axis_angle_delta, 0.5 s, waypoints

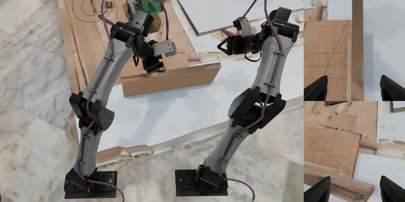R 502 -339 238, 52 48 -70, 37 -87 -33, 58. L 431 -72 224, 11 -55 -83, -99 -16 -2, 59. Camera 7 -34 829, 40 0 -92, -2 -100 -1

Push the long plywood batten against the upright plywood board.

right position: 0.0 0.0 0.0; rotation: -0.62 -0.60 0.51 0.1; gripper: 5.8
left position: -0.2 -0.1 -1.0; rotation: 0.17 0.94 -0.30 1.3; gripper: 6.0
